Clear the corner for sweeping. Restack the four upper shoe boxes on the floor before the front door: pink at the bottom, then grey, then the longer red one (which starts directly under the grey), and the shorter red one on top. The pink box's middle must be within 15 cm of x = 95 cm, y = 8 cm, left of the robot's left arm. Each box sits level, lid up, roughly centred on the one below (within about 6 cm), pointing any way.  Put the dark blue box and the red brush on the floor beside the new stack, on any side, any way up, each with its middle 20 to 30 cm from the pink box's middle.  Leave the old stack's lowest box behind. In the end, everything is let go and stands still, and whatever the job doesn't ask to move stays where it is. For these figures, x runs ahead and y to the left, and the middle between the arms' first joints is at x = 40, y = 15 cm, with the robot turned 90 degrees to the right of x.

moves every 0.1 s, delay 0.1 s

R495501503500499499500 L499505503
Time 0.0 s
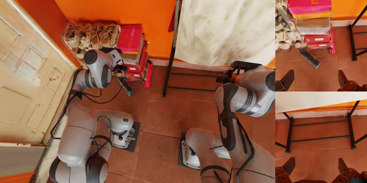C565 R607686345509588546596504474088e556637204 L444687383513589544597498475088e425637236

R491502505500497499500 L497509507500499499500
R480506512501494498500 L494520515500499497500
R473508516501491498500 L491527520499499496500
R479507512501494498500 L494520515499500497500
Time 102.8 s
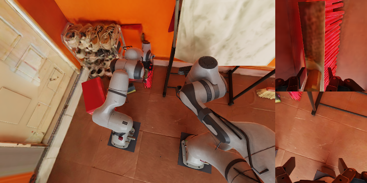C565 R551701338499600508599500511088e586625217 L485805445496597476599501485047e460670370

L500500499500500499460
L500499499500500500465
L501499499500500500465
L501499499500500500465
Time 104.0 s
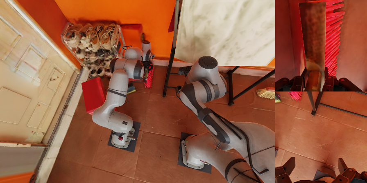C565 R551701338499600508599500511088e586625217 L486803445496597477599500486035e460668369

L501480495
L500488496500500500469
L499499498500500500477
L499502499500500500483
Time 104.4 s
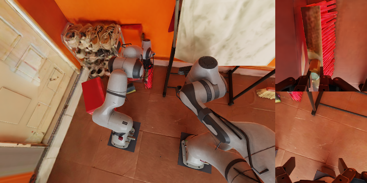C565 R551701338499600508599500511088e586625217 L486796444496597477599500486018e459662367

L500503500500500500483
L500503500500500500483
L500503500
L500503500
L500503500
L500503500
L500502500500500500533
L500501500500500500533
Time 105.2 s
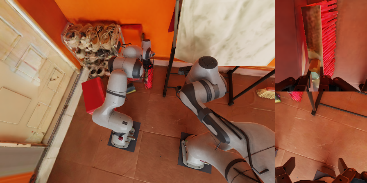C565 R551701338499600508599500511088e586625217 L486796444496597477599500486018e459662367

L500500500500500500532
L501499501500500500522
L500498501500500500513
hold
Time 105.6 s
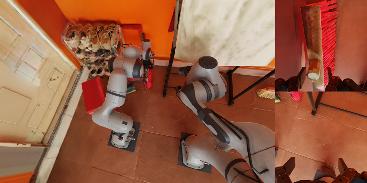C565 R551701338499600508599500511088e586625217 L486796444496597477599500486048e459662367

hold
hold
hold
hold
hold
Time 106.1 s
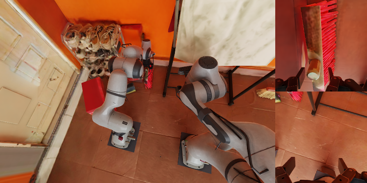C565 R551701338499600508599500511088e586625217 L486796444496597477599500486050e459662367

hold
L500501500
L500502500500499500500
L499506501500497500500
L499510501500496500500
L499514502
L501514501
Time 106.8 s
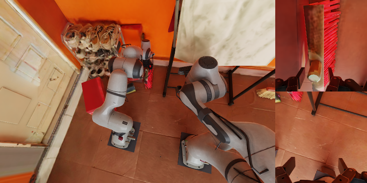C565 R551701338499600508599500511088e586625217 L486798444497597476599500489050e459663368

L501510501
L501508501
L501507501
L501509500
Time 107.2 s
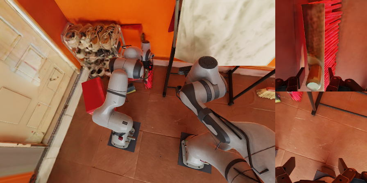C565 R551701338499600508599500511088e586625217 L486802444497597476599501490050e459666369

L501509500
L501506501
L502505501
L502506501
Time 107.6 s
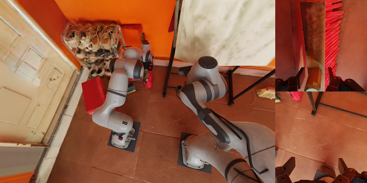C565 R551701338499600508599500511088e586625217 L485804443497597476599501490050e460667369

L501506501500499500460
L501504501500499500460
L501501501500500500460
L501500500500500500464
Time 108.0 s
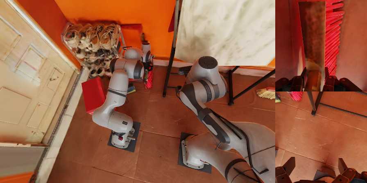C565 R551701338499600508599500511088e586625217 L486806443497597476600501490036e460669369

L501500500500500500465
L501500500500500500465
L500500500500500500465
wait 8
L501496500
L501492499
L502483496
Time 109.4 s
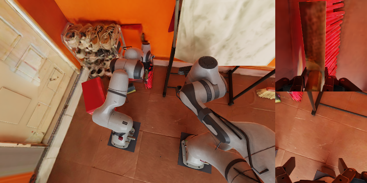C565 R551701338499600508599500511088e586625217 L486805443497597476600501490035e460668369

L503476493
L503479493
L502486495
L500495497
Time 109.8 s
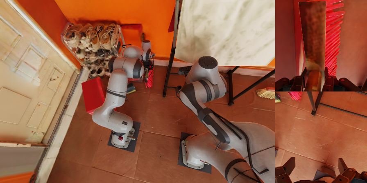C565 R551701338499600508599500511088e586625217 L487798442497597476600501490035e460662367

L500498498
L500498499
hold
hold
L500499493
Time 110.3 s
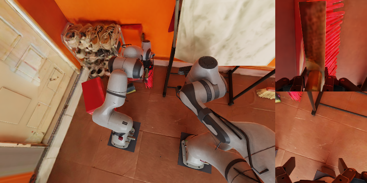C565 R551701338499600508599500511088e586625217 L487797442497597476600501490035e460661367

L499499488500501500490
L497499476501502500490
L496498468501503500490
L496498473
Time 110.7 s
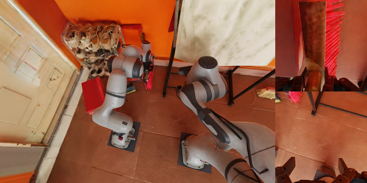C565 R551701338499600508599500511088e586625217 L486797435497597476599501489035e459657365

L496498475500502500490
L494499473500503500490
L493499463500503500490
L496498477
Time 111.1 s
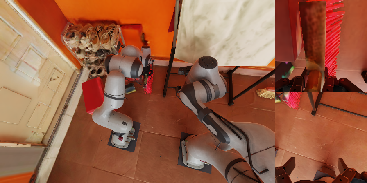C565 R551701338499600508599500511088e586625217 L484796423496597475599500485035e459649360

L495498480501502500490
L493499475501503500490
L490499462500504500490
L495498477
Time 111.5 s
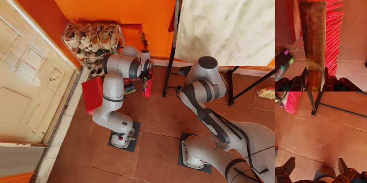C565 R551701338499600508599500511088e586625217 L482796412495597476598500482035e458643356

L494498482501503500490
L491500477501504500490
L487499463500504500490
L493498478
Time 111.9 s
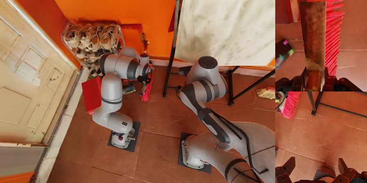C565 R551701338499600508599500511088e586625217 L478795401494597476598500478035e457638352

L491498483501503500490
L487501478501504500490
L481501466500504500490
L479500469501505500490
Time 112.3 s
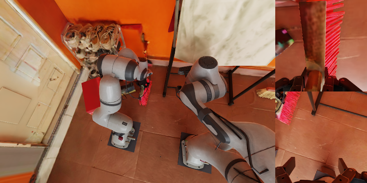C565 R551701338499600508599500511088e586625217 L474795390493597477596500474035e455633348

L478500474501505500490
L477502474501505500490
L475503474500505500490
L474503477500505500490
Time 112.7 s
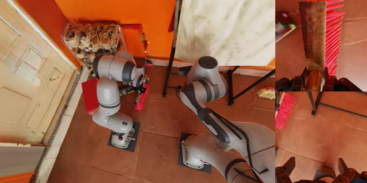C565 R551701338499600508599500511088e586625217 L465796378492597477594500467035e453629344

L473503478501505500490
L472504479501505500490
L471506480501504500490
L472506483500504500490
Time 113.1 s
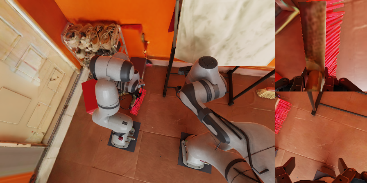C565 R551701338499600508599500511088e586625217 L454798369490597478592500461035e450628343

L482504490500503500490
L486506492500502500490
L487507494501503500490
L483509491
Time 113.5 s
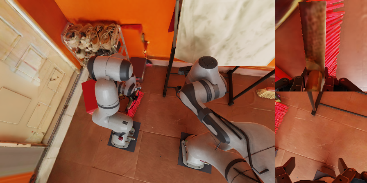C565 R551701338499600508599500511088e586625217 L446800364490597478591500458035e448628344

L486506493
L493504497500502500490
L495505499
L496507498
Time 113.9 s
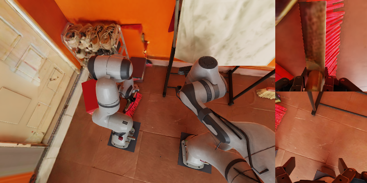C565 R551701338499600508599500511088e586625217 L441802361489597479590500456035e448630346

L495508498
L495507499
L496505500
L498505501
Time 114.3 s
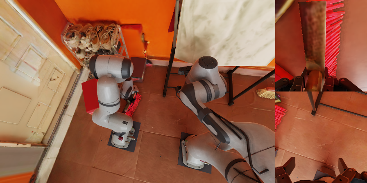C565 R551701338499600508599500511088e586625217 L440804360489597479590501456035e448632349

L500506501
L500505501
L500503501
L500500501500501499529
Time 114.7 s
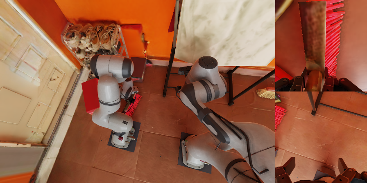C565 R551701338499600508599500511088e586625217 L439806360489597479590501456035e448633350

L500500501500501500529
L500500500500501500529
L501500500500500500521
L500500500500500500511
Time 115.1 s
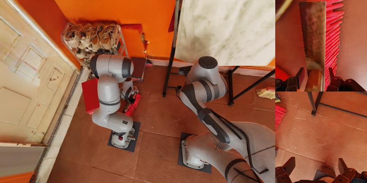C565 R551701338499600508599500511088e586625217 L439806360489597479589500455057e448633350

hold
hold
hold
hold
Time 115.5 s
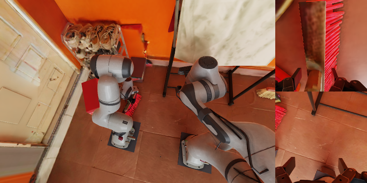C565 R551701338499600508599500511088e586625217 L439806360489597479589500455064e448633350

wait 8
L501494501
L502489503
L503474505
L505464507
L508454511500500500509
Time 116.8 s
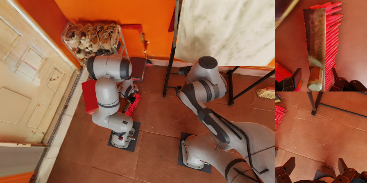C565 R551701338499600508599500511088e586625217 L440799362489597479589500455064e446628344

L510453514500500500509
L511459515499500500518
L512464516499500500511
L510476512499500500512
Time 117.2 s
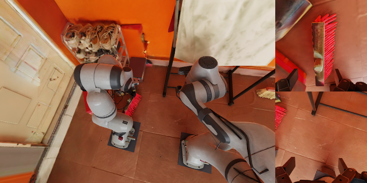C565 R551701338499600508599500511088e586625217 L443781369489597480589501455080e441617326

L507484507
L503495500
L503498500
L503500499
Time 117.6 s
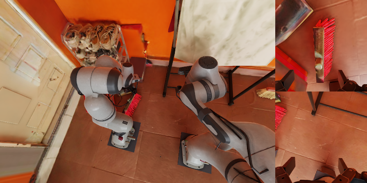C565 R551701338499600508599500511088e586625217 L445775372489597479589501455088e440615321

L503500499
L502500499
L502500499
hold
hold
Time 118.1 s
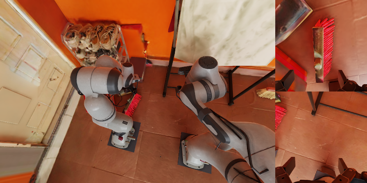C565 R551701338499600508599500511088e586625217 L445775371489597479589500455088e441615321

hold
hold
hold
hold
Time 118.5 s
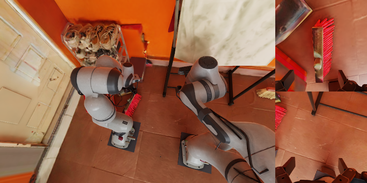C565 R551701338499600508599500511088e586625217 L446775371489597479589500455088e441615320

hold
hold
hold
hold
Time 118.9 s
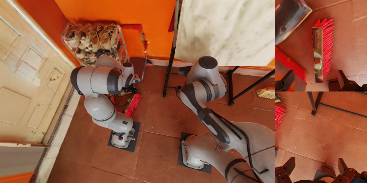C565 R551701338499600508599500511088e586625217 L446775371489597479589500455088e441615320

hold
hold
hold
hold
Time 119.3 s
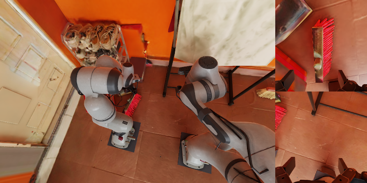C565 R551701338499600508599500511088e586625217 L446775371489597479589500455088e441615320

done
